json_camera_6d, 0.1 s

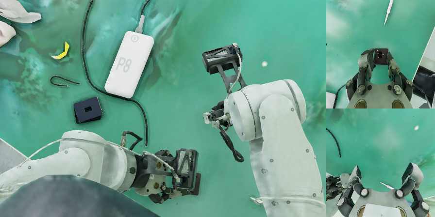R 145 1 973, -5 -1 100, 96 -29 5, 121. L 45 146 969, 76 21 61, -11 97 -19, 32. Camera 1043, 0 -19 -98
{"right": {"position": [0.145, 0.001, 0.973], "rotation": [-0.285, -0.958, -0.022, 0.957, -0.286, 0.048], "gripper": 0.121}, "left": {"position": [0.045, 0.146, 0.969], "rotation": [0.638, -0.079, -0.766, -0.112, 0.975, -0.194], "gripper": 0.032}}

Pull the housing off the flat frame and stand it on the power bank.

{"right": {"position": [0.135, 0.000, 0.975], "rotation": [-0.283, -0.959, -0.022, 0.958, -0.284, 0.043], "gripper": 0.121}, "left": {"position": [0.006, 0.119, 0.976], "rotation": [0.641, -0.134, -0.756, -0.026, 0.980, -0.196], "gripper": 0.019}}
